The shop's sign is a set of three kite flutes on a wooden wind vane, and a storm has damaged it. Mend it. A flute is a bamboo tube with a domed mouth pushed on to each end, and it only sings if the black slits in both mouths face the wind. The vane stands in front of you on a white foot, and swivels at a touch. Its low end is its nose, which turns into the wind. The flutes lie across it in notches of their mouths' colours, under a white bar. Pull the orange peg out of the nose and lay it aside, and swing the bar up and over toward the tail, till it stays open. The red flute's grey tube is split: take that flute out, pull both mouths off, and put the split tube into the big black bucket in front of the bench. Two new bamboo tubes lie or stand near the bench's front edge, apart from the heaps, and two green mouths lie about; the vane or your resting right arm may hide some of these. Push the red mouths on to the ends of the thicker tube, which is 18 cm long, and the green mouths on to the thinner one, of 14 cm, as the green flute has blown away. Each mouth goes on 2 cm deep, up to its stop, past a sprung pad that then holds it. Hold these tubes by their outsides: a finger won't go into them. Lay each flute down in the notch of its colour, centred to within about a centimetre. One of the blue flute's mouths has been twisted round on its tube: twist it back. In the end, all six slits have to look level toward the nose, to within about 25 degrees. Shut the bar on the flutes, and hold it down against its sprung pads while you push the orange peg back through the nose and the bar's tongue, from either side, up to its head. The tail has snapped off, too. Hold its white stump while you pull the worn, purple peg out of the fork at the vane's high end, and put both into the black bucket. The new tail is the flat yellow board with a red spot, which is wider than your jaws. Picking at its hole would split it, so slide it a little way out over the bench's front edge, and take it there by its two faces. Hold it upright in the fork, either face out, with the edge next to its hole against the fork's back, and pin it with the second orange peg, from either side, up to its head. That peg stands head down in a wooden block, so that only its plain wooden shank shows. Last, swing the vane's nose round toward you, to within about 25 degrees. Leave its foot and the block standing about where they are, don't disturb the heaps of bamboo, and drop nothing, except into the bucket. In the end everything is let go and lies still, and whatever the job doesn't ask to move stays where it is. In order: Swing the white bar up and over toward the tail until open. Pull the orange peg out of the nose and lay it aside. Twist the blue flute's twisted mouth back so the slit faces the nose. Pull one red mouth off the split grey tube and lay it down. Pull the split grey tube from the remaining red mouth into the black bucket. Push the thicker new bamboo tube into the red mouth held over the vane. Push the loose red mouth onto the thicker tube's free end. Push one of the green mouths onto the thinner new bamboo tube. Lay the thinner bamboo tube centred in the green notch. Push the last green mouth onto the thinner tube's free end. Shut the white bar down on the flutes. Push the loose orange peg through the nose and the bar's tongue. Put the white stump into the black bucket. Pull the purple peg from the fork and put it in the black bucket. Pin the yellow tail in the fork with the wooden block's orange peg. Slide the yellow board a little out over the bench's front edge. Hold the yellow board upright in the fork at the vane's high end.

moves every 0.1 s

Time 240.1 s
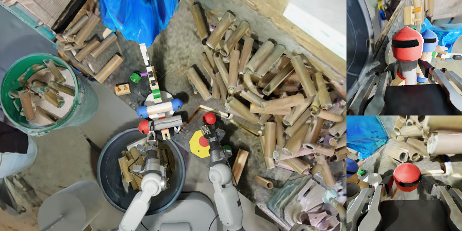C586 R548809268490551585591540487068e582780115 L478799257499550587487414549052e439781115

R514499494503499483490e492501489
R514497494503499485490e493501489
R512499493502499486490e493501490
R511498494502500487490e493501492
R509498495501500488490e494501493
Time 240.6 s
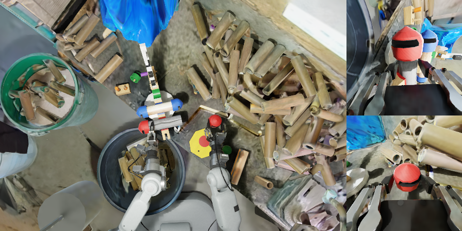C586 R556808265503547588599513490068e579780110 L478799257499550587487414549052e439781115

R508498496501499490490e495500494
R506497497501499493490e496500495
R505499497500500495490e497500496
R502499498500500497490e497500498
Re498500498
